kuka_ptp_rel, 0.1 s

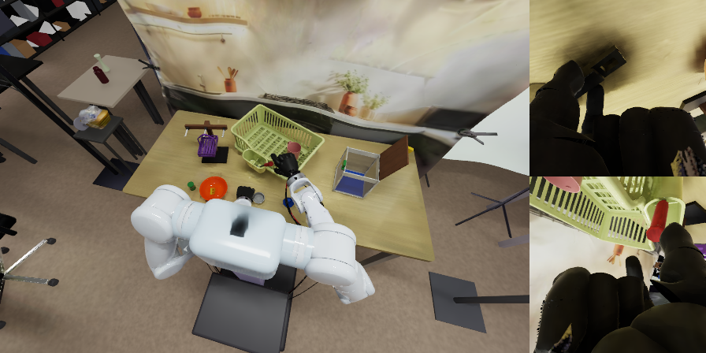R joints -96 -59 61 -128 -80 0 11, 401 -13 255, 24 67 -70, -85 -21 -48, 35, tips 8 -116 209, 7 -170 193, -4 -126 111, 10 -126 101, 20 -115 89. L joints 112 -75 -52 -111 113 38 -39, 305 102 12, 12 -28 -95, 92 39 0, 15, tips 16 142 194, 19 162 183, -1 135 104, 16 126 89, 28 121 85. Camera -138 -92 1042, 50 12 -86, 24 -97 0

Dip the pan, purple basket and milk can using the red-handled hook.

R: PTP_REL {A1 0.35, A2 0.06, A3 -0.17, A4 0.57, A5 -0.23, A6 -0.40, A7 -1.23}
R: GRIP(38.5)
L: GRIP(0.0)
